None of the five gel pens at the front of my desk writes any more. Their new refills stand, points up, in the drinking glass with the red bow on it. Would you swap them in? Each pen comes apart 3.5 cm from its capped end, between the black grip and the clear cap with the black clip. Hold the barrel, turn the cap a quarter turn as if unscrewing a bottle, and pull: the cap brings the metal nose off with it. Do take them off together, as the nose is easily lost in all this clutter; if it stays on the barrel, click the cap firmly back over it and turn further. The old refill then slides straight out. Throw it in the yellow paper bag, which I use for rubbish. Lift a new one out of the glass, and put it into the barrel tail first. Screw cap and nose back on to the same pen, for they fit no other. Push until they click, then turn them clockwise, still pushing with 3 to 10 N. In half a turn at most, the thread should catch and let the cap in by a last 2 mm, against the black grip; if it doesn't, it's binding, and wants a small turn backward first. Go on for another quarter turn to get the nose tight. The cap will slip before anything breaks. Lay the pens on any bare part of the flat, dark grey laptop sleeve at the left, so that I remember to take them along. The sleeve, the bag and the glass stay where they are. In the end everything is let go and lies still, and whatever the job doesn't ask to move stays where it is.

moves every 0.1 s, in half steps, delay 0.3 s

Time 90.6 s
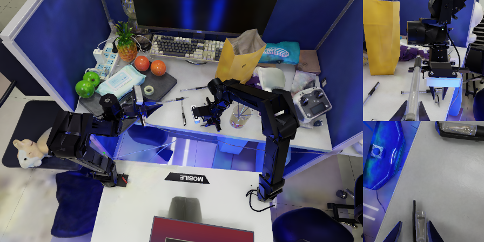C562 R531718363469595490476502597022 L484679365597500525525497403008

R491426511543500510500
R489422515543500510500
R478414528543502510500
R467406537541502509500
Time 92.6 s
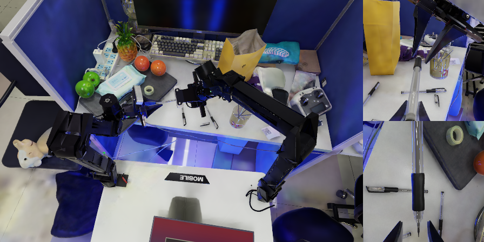C562 R508681372456583533478454586022 L484679365597500525525497403008

R499492508
R499492508
R499492508
R497494506
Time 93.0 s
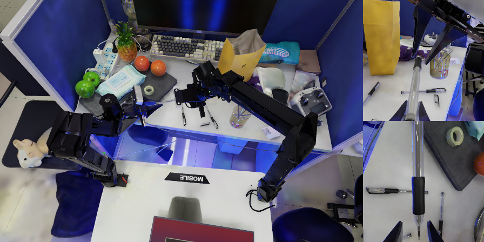C562 R508681372456583533478454586022 L484679365597500525525497403008

R498496504
hold
hold
hold
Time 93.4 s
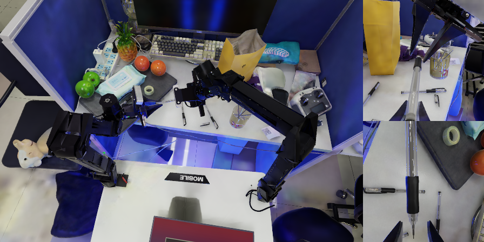C562 R508680373456583535479453586022 L484679365597500525525497403008

R500500498
R500502496
R502502496500500500478
R502502498500500500478
R502500498500500500490
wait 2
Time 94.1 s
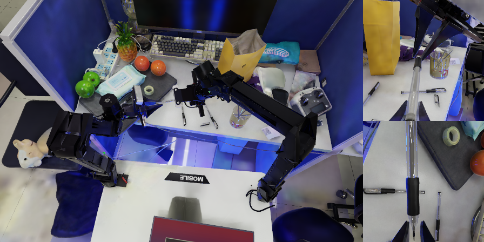C562 R508680372456583535479452585002 L483679365597500525525497403008

hold
R520498504
R541500511
R561500515
R570502516
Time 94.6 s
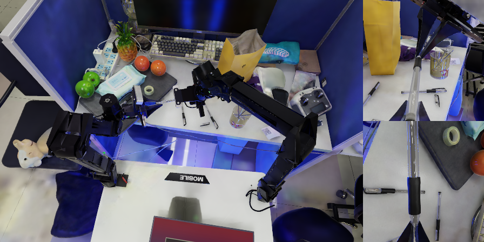C562 R508680372456583535479452585002 L484679365597500525525497403008

R567502514
R567502514
R567502512
R567502512
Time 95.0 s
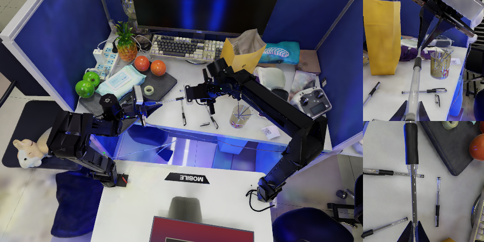C562 R519680376456582536480452586002 L483679365597500526526498403008

R567504512
R569504512
R567504512
R557474511511490489498
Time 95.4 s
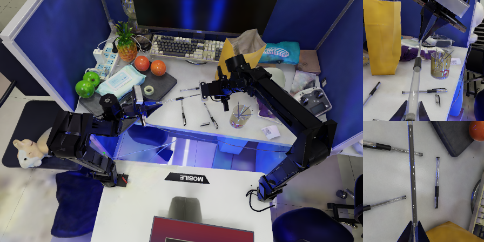C562 R534680380456582536481452586002 L483679365597500526526498403008

R549444512522486478498
R549420514532486473498
R553422516532488471498
R557428515530490469498
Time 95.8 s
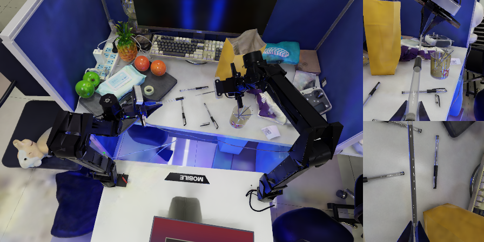C562 R545678383459582539477450583002 L483679365597500526526498403008

R556428517529488467498
R556426517531488467498
R554426518532488469498
R554426518532488469498
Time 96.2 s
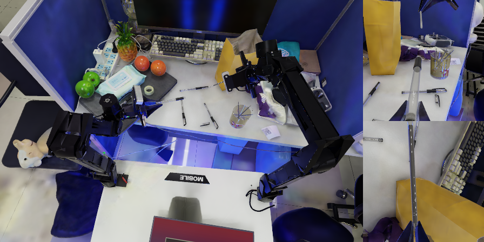C562 R555662387469579554463438569002 L483679365597500526526497403008

R554426520532488469498
R550428526533490467498
R547428534533490467498
R540432547534488469498
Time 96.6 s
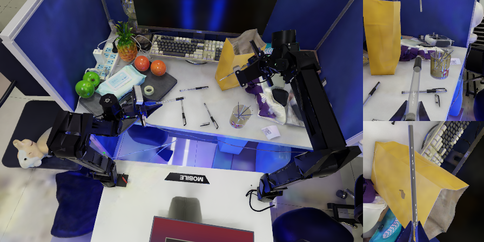C562 R566646391479569569445434550002 L483679365597500526526497403008

R535438555534488469498
R524454566532488469498
R518458573532490471498
R513468559524494478498
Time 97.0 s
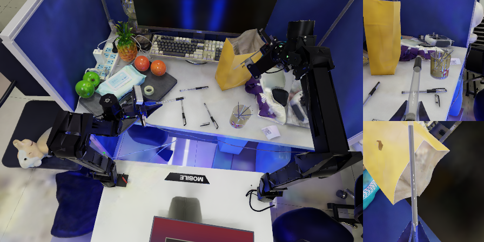C562 R574633399486557581430436533002 L483679365597500526526497403008

R507476560522494480498
R501480562521494482498
R501486562519496484498
R500486550515498487498
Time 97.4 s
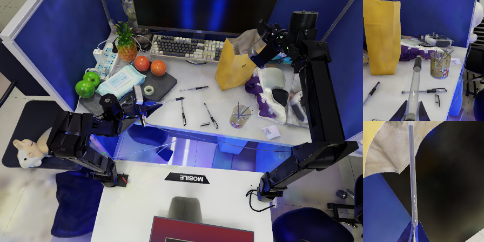C562 R576628409488546588421442520002 L483679365597500526526497403008

R501486536511498489498
R500488530509498491498
R498492526509498493498
R498494526507498493498
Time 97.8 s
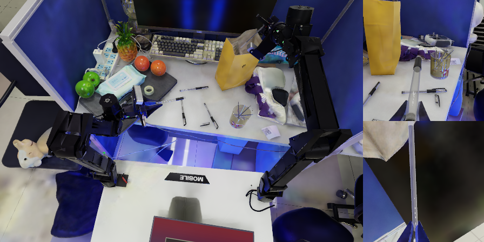C562 R577627419490539592416447513002 L483679365597500526526497403008

R498494522507498493498
R500496520505498494498
R500496520506500496498
R498496522506500496498
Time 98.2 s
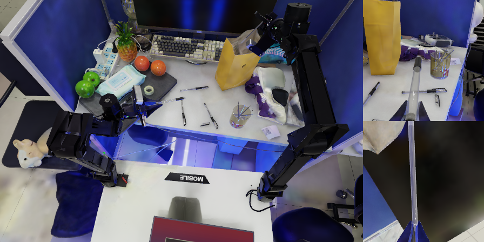C562 R576626424490535593414449510002 L483679365597500526526497403008

R499494518506500496498
R501494510506500496498
R500494506
R500496504
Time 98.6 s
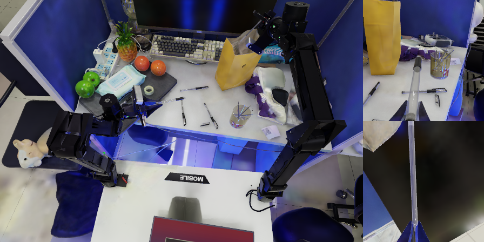C562 R576626426490534594413451508002 L483679365597500526526497403008

R500498504
hold
hold
hold
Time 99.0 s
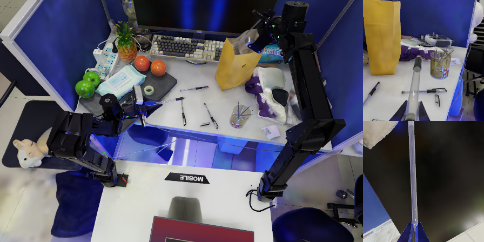C562 R576625427490532594413451508002 L483679365597500526526497403008

hold
hold
hold
hold
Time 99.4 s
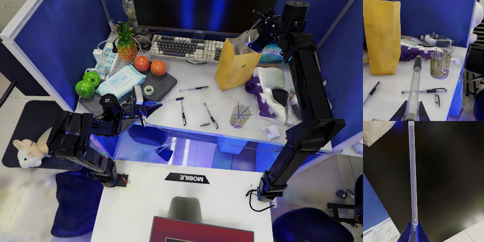C562 R576625427490532594413452507002 L483679365597500526526497403008

hold
R500500500498498500514
R500500500498500500514
R500500498500500500511
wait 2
R500492498
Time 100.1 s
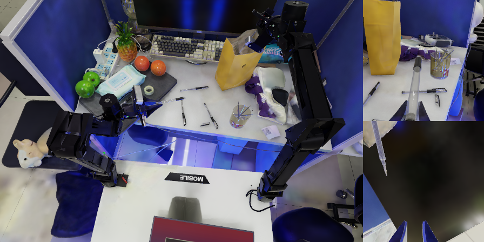C562 R576625428490532594413452508015 L483679365597500526526497403008

R500492498
R500494498
R500496498
R501502484492502503500
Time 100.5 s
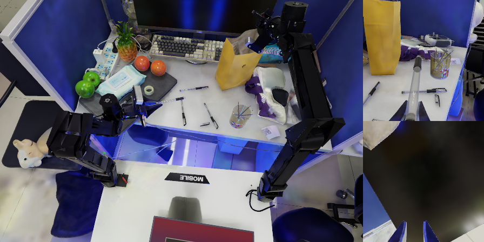C562 R576626428490533594413452508015 L483679365597500526526497403008

R504512472484504505500
R508524447473510508500
R510530433465514511500
R510540425459516513500
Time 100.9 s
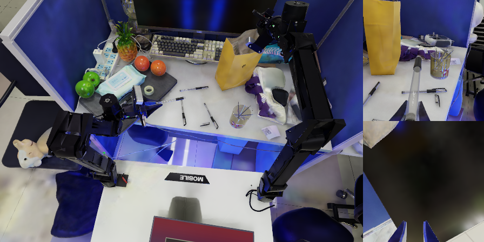C562 R576625425491535593413452509015 L483679365597500526526497403008

R508548425457516514500
R506558427455518512500
R506560429455518512500
R506566431455518512500
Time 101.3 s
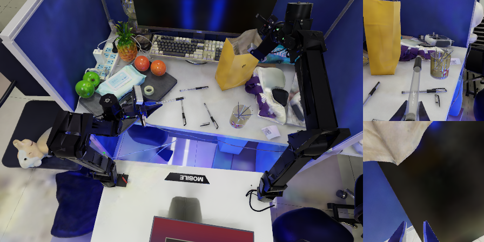C562 R578630412495553584418450527015 L483679365597500526526497403008

R505570435455518510500
R503550458470512506500
R501554464470512504500
R501568460466514505500
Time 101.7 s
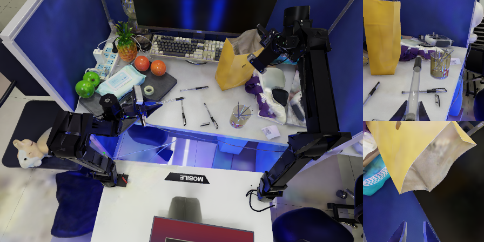C562 R578639400499573569425454547015 L483679365597500526526497403008

R501562464468512505500
R501568466468514505500
R499576466468514505500
R497572468468512503500
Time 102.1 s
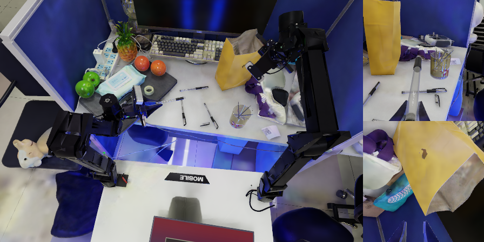C562 R578646394501581558429459557015 L483679365597500526526497403008

R497572468468512503500
R499578466466514503500
R499574468468514503500
R499574468468514503500
